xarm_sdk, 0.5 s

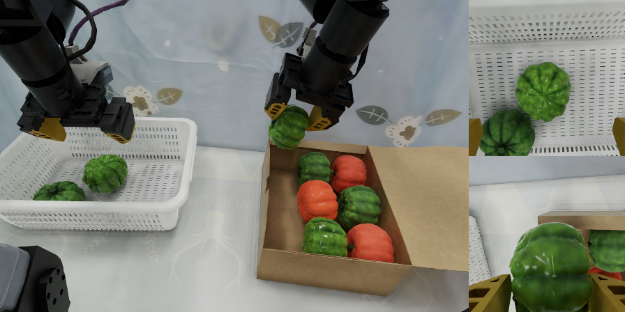R 310 -51 161, 22 23 -95, -3 -97 -25, 51. L 263 275 128, 28 1 -96, 7 -100 1, 92. Camera -70 16 405, 75 5 -66, 9 -99 3
right.set_servo_cartesian([310.2, -51.2, 161.4, -165.4, -12.0, -5.2])
right.set_gripper_position(462)
left.set_servo_cartesian([263.1, 274.9, 127.6, 179.4, -16.2, 4.1])
left.set_gripper_position(845)

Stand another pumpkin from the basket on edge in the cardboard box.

right.set_servo_cartesian([305.4, -54.4, 157.4, -166.6, -10.6, -4.4])
right.set_gripper_position(365)
left.set_servo_cartesian([264.5, 277.9, 126.3, 180.2, -16.9, 4.5])
left.set_gripper_position(850)
